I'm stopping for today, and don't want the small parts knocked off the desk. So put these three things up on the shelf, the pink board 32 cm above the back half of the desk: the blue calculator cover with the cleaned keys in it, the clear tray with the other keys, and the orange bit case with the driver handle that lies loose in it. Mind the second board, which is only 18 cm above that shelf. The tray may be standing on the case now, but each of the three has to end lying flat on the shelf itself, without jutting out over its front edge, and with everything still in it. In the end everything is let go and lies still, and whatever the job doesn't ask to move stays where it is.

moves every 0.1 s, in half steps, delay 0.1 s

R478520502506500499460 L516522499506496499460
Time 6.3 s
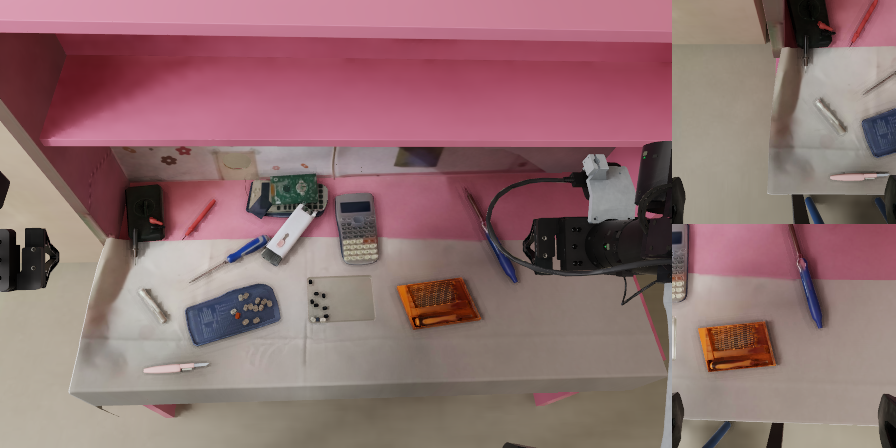C560 R583641325496589545600502506098 L407640316496589546600501506098

R458542505510500500460 L530544497512492498460
R443554500513502502460 L541554491513488496460
R442552496514506502478 L542552485515482495477
R444552496516508501490 L540552487517480495488
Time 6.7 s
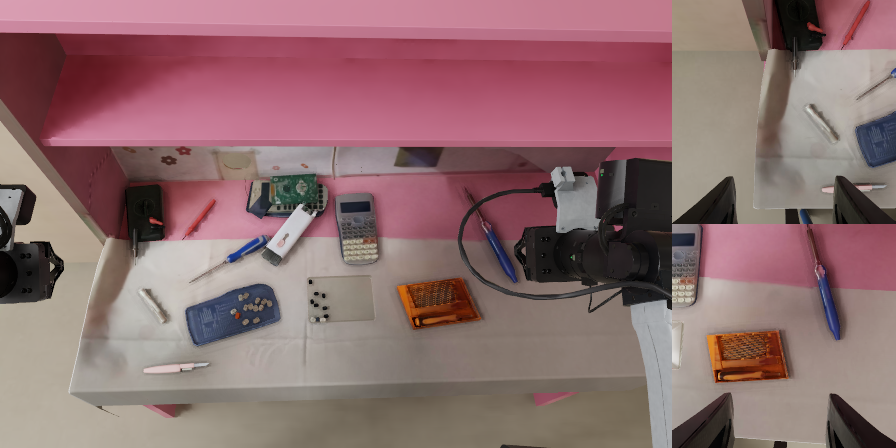C560 R575648327493586550600502510043 L413648316497586551600500506043

R447552497514510500500 L537556490515478495500
R451554498514510500500 L535556490515476495500
R451554500514512500500 L533558490515474495500
R453554500516512499500 L531556491515474495500
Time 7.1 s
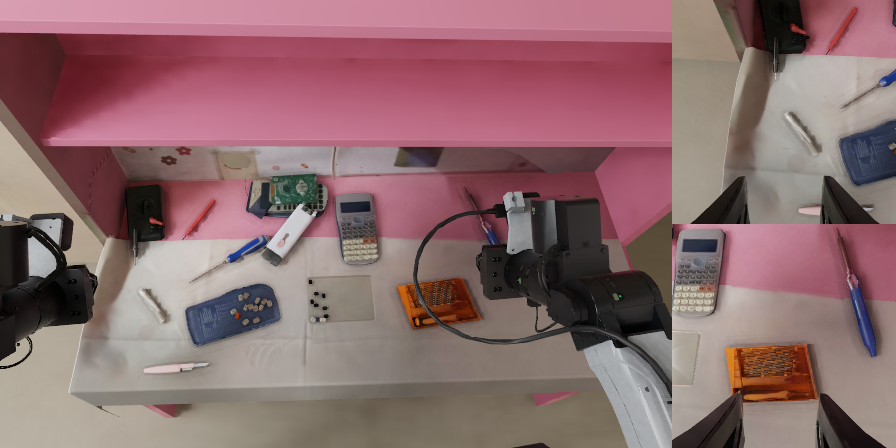C560 R564658327492582557599502511038 L422659315496581558599497511037

R454554502516512499500 L529556491518474497500
R456554502516514499500 L527556493518472497500
R458552503516514499500 L525554492518472497500
R458552503518514501500 L523552494520472497500
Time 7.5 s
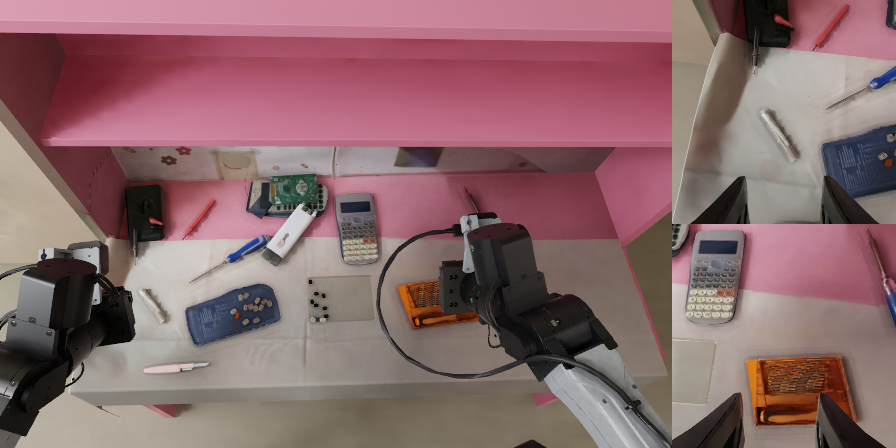C560 R553669328492577564599501512038 L430670314494576564598494516037

R458552505518512501500 L522552496520472497500
R458556505516512499500 L522552496520470497500
R458560505516512497500 L520552497520470497500
R458562505516512497500 L518554499522470496500
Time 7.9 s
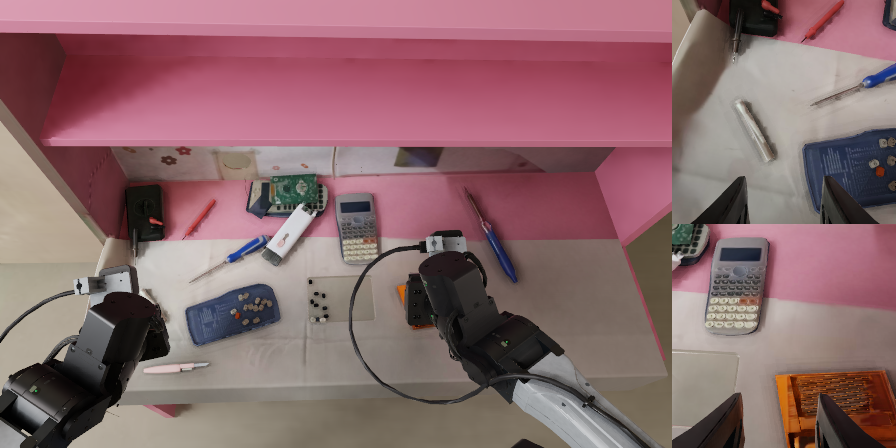C560 R543678329490570571599502511038 L438680313491571570597489522037

R460560505515512495500 L516554499522472496500
R466562504515512495500 L513556502520474499500
R474560504513512496500 L507552505518474499500
R484554503511512496500 L501544506516476499500
